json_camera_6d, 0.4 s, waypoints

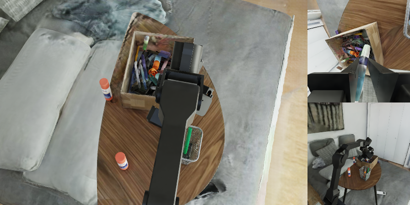R 46 -37 713, -3 -12 99, -45 89 9, 14. Camera 811, 0 -43 -90
{"arm": {"position": [0.046, -0.037, 0.713], "rotation": [0.893, 0.444, 0.077, -0.449, 0.888, 0.095], "gripper": 0.014}}

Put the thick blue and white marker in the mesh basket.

{"arm": {"position": [0.070, 0.050, 0.682], "rotation": [0.219, 0.975, -0.027, -0.973, 0.220, 0.063], "gripper": 0.007}}
